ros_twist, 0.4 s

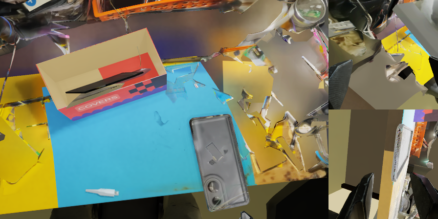R 78 -215 9, 88 34 -34, 32 12 94, 41. L 160 354 254, 70 -40 -59, -46 -88 4, 82. Camera 134 6 846, 17 -9 -98, 0 -100 9

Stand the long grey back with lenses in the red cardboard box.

right_twist: {linear: {x: 0.045, y: 0.017, z: -0.004}, angular: {x: 0.01, y: 0.00, z: 0.00}}
right_gripper: {position: 0.033}
left_twist: {linear: {x: 0.000, y: 0.000, z: 0.000}, angular: {x: 0.00, y: 0.00, z: 0.00}}
left_gripper: {position: 0.082}
